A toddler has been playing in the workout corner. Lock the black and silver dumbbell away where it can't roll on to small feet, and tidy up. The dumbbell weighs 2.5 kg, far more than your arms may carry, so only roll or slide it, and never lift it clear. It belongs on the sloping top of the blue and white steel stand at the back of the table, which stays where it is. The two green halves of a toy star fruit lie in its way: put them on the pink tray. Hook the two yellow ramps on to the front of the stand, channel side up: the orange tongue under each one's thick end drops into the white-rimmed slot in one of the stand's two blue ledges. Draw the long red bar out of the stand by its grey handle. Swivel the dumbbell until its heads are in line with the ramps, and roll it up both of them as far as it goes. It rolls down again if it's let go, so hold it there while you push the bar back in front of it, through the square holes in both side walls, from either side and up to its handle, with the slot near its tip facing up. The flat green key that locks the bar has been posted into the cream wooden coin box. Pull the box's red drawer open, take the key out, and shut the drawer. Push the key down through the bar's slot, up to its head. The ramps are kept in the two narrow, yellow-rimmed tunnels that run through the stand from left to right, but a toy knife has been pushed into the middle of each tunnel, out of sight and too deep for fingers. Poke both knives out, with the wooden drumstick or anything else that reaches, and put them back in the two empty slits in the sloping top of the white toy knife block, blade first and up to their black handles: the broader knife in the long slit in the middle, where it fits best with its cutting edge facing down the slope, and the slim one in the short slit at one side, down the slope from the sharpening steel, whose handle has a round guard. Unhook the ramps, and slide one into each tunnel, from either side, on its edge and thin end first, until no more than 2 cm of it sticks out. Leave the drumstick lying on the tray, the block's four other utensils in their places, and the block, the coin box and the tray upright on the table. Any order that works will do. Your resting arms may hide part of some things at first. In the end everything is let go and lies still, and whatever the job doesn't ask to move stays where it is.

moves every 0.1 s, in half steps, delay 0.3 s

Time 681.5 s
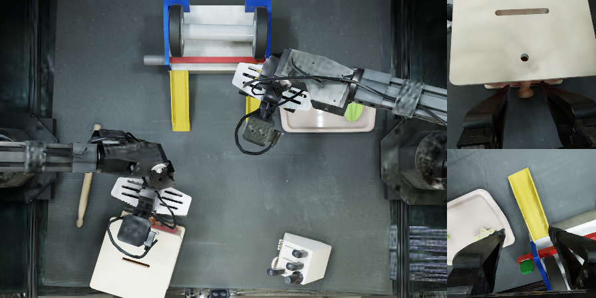C588 R524694285497600497405498532058 L463701217483577439404500527042

R487508496503482500500
R489510494501482499500
R489508494503482497500
R489508494501486499500
R489508494501486499500
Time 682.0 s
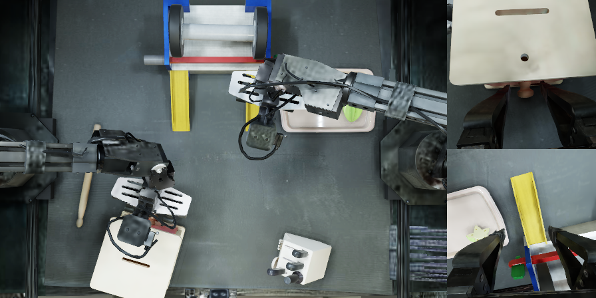C588 R523695284498600498402498519058 L463701217483577439404500527042

R490508496501486499500
R490510493501484499500
R489508494501482499500
R490508493501482499500
R490508496501486499500
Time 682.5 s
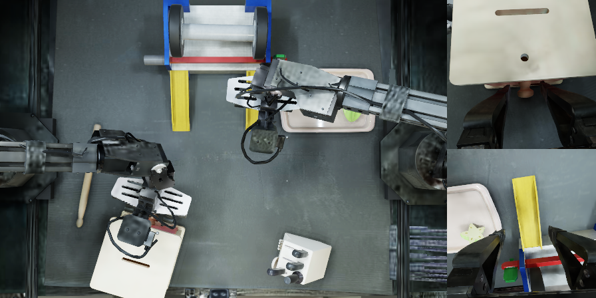C588 R522696284499600499400499509058 L463701217483577439404500527042

R490506496501492499500
R493504499
R496502499
R494502500
R496502499
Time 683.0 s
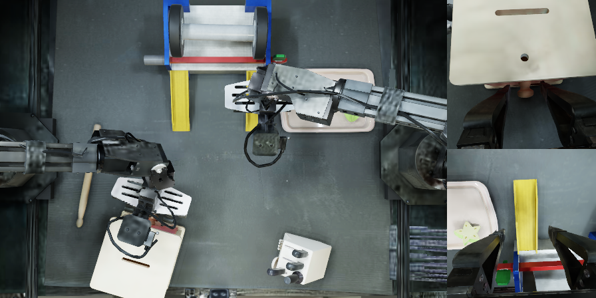C588 R521698283499600499400499501058 L463701217483577439404500527042

R496502499
hold
hold
hold
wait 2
R500510500
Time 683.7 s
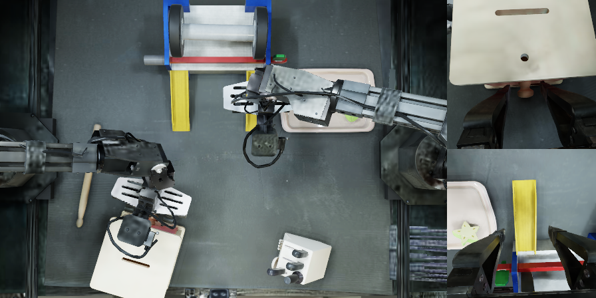C588 R521698283500600500400500500058 L463701217483577439404500527042

R500520500
R500526500
R503526497
R506528494
R508528494
R507524496
R508522497
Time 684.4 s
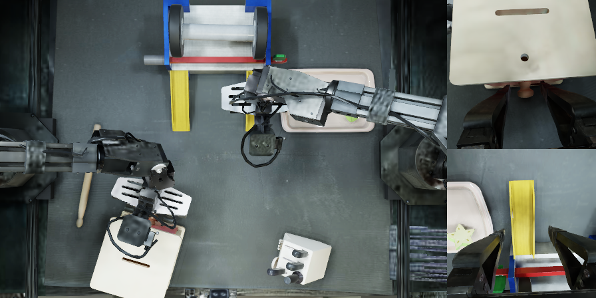C588 R520702283499600500400499500058 L463701217483577439404500527042

R508520497
R508520497
R507518496
R508518497
R507516496
